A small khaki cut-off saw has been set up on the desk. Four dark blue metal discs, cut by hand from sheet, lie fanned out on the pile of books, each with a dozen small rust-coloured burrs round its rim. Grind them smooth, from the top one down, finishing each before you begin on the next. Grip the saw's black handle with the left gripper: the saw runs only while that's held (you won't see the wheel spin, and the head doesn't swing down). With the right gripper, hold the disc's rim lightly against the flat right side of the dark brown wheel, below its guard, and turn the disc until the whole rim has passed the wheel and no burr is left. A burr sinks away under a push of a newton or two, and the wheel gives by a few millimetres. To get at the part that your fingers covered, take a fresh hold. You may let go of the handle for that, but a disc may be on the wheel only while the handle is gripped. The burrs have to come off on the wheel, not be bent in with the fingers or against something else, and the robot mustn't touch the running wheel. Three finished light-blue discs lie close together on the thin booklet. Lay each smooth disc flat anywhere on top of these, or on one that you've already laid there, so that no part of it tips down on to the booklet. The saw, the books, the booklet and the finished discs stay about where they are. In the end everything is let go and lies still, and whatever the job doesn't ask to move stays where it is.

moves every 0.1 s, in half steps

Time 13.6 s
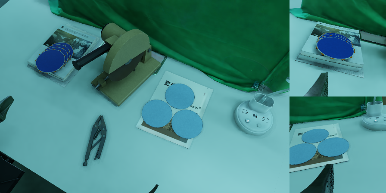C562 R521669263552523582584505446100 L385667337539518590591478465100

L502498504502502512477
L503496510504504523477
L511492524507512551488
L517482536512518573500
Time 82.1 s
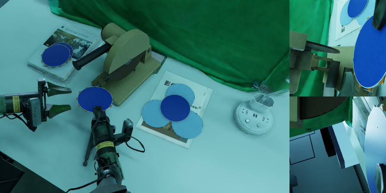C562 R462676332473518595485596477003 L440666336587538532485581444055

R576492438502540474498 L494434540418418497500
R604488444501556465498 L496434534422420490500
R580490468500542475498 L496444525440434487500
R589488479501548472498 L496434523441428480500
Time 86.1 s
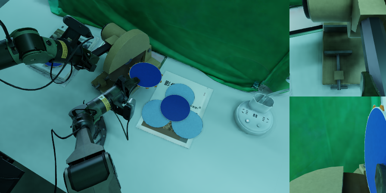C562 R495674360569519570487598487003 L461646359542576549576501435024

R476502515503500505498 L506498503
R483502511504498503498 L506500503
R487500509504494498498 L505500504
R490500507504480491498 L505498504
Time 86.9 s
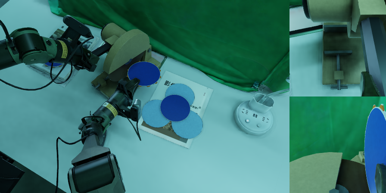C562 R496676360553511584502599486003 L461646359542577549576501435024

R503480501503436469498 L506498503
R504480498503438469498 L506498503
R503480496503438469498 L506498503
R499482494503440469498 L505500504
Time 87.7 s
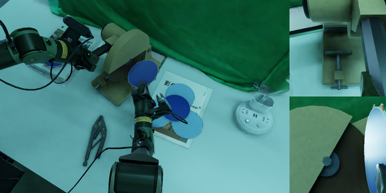C562 R499676357494505600543590498003 L461646359542577549576501435024

R495486487509448463498 L506498503
R493490488510450460498 L506498503
R493494490511452458498 L506500503
R488496491515454453498 L506500503
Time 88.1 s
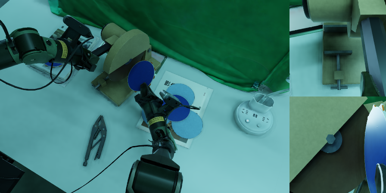C562 R499677355469507595561578514003 L461646359542577549576501435024

R485498490517454447498 L506498503
R485500490519458444498 L506500503
R485502490519462442498 L505498504
R486504492522468440498 L505500504
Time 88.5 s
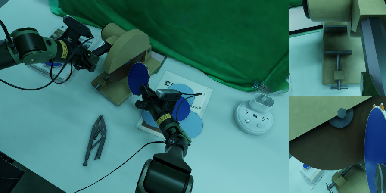C562 R498678353452513587577554535003 L461646359542577549576501435024

R487504493524472439498 L506500503
R488508495525478436498 L506498503
R489510497525482436498 L506498503
R489510497525490434498 L506498503
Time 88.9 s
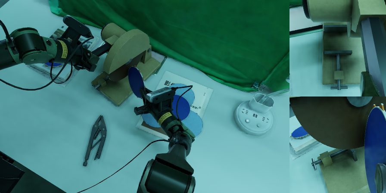C562 R498681352447520582584524548003 L461646359542577549576501435024

R490504499528494435498 L506498503
R488502500528498435498 L506498503
R489502501527504437498 L506500503
R490504503524508439498 L506500503
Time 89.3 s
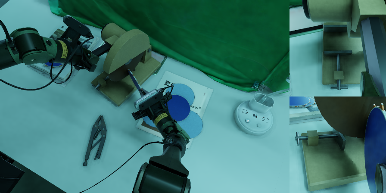C562 R498683352453527584584483552003 L461646359542577549576501435024

R491504505522512440498 L505498504
R492502507520514441498 L505498504
R494500506519518444498 L506500503
R495500507515520448498 L506498503
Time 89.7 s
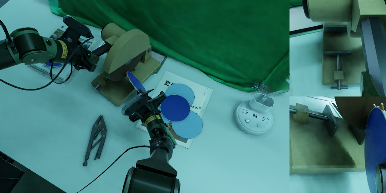C562 R498685353471531590573447542003 L461646359542577549576501435024

R495498507514524451498 L506498503
R495498507512528455498 L506500503
R495496507510530460498 L506500503
R494496506508534464498 L505500504
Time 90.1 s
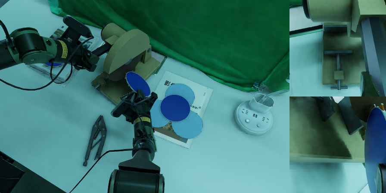C562 R497687353490532594562428531003 L461646359542577549576501435024

R492496507507538467498 L505498504
R491498505503542469498 L506500503
R489502504502544470498 L506500503
R488500507502548470498 L506498503
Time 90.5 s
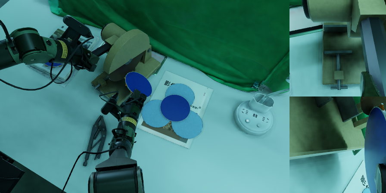C562 R495688354519531593551416518003 L461646359542577549576501435024

R487498509501552468498 L506500503
R488492511500554470498 L506498503
R488490511499556473498 L506498503
R491484512502550478498 L506500503
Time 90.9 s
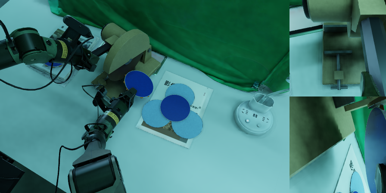C562 R493688355549527583539408507003 L461646359542577549576501435024

R490482510504544482498 L506500503
R493482508505532488498 L506500503
R493482508505522493498 L506498503
R497484506505508497498 L506498503
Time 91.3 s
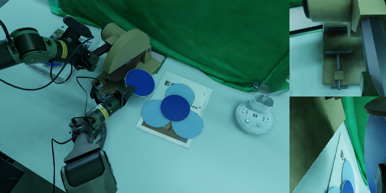C562 R493686356564523573532405501003 L461646359542577549576501435024

R497484506506500499498 L506500503
R504486498504498500498 L505500504
R511486492504500498498 L505498504
R519486485502502499498 L506498503
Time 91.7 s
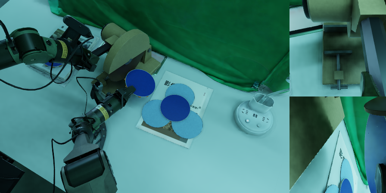C562 R493686355564523573531405502003 L461646359542577549576501435024

R524484482502502499498 L506500503
R520484487 L506500503
R517486493 L506500503
R512488498505502502498 L506500503
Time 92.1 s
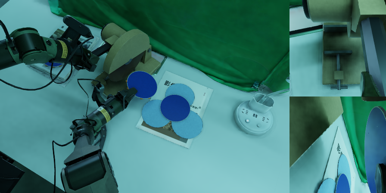C562 R495686353565523573530405503003 L461646359542577549576501435024

R511488499505502502498 L506498503
R509488500505502502498 L506500503
R510488501506504503498 L506500503
R509490500 L505498504
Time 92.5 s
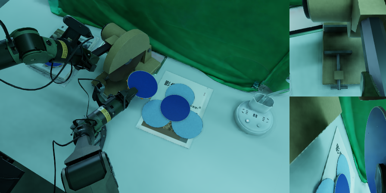C562 R495685353565523573531405502003 L461646359542577549576501435024

R506494499 L505498504
R504494500 L506500503
R502496499 L506500503
L506498503
L506498503
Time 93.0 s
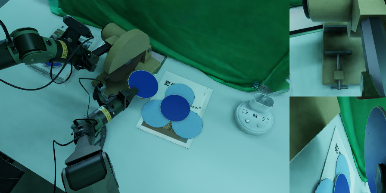C562 R496685353565522573532405501003 L461646359542577549576501435024

L506500503
L506498503
L506498503
L506500503
L505500504
R501484493505494502498 L505498504504500498527
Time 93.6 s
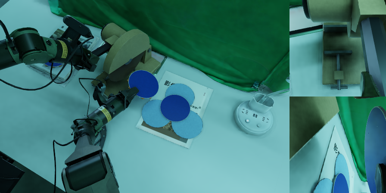C562 R496684353565522572531405500003 L461646359542577549576501435024

R501468486510490506498 L506500503502502499527
R500436462524478514498 L505500504502500499521
R496412443534468520498 L495498498
R482398417541454533498 L486488492
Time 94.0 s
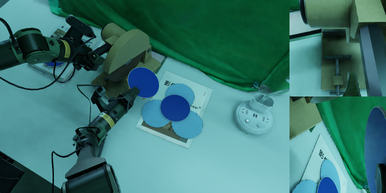C562 R496674348558516580536407492003 L463646360543575550575501434049

R470394400543444541498 L483480486
R456410381539438547498 L473460471498498501500
R447424369534434550498 L465440457497498499500
R444448369526436547498 L469424439488492486500
